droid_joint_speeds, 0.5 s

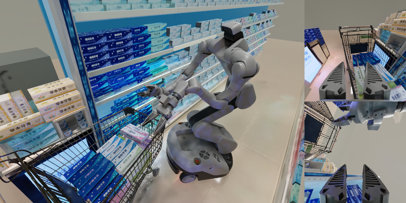R joints -37 -28 -46 -90 -82 -11 -39, 583 75 1027, 61 63 49, -62 -1 79, 66. L joints 55 -16 6 -137 -5 65 47, 570 322 909, 73 50 -47, 57 -82 0, 85. Base. Camera 644 942 1527, -12 -82 -56, -99 15 0

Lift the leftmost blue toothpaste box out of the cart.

[0.00, 0.00, 0.00, 0.00, 0.00, 0.00, 0.00, 0.45, 0.00, 0.00, 0.00, 0.00, 0.00, 0.00, 0.00, 0.29, 0.044, 0.020, -0.029]
